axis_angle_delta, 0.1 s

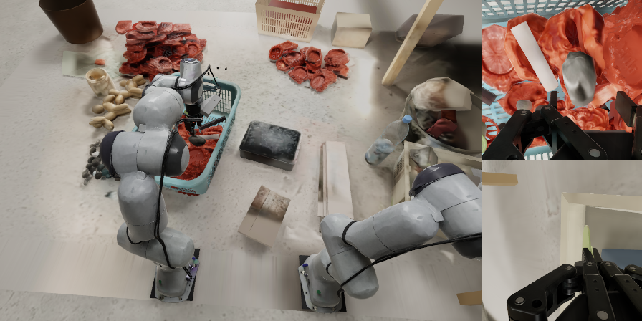R 173 -1007 248, -18 -69 -70, 18 68 -71, 3. L 561 277 221, -17 6 -98, -94 30 18, 67. Camera -199 13 1167, 53 4 -85, 6 -100 -1

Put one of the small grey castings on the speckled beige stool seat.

right position: -0.5 -1.7 -2.7; rotation: 0.76 -0.08 -0.64 0.2; gripper: 0.0
left position: -0.5 0.4 -2.4; rotation: 0.00 0.00 1.00 7.4; gripper: 6.2
